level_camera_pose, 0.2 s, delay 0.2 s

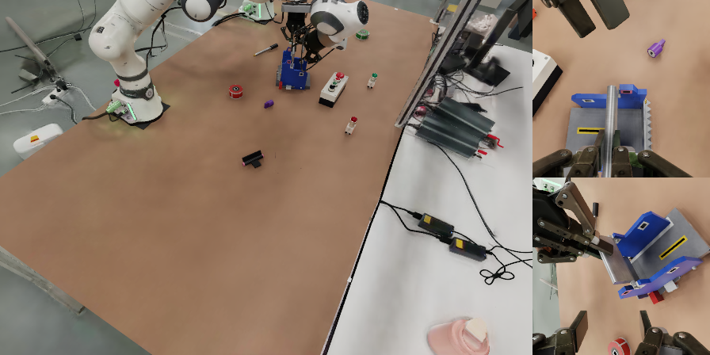R 174 655 1143, -44 72 53, 58 68 -44, 59. L 169 700 1254, 1 89 -46, -100 4 6, 11. Camera 863, 5 80 60, 100 -6 0
R544664536456572553558568456059 L542675563501589454400504506011

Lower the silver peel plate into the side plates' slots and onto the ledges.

R544664536456572553558568455059 L542680562501590456400503505000
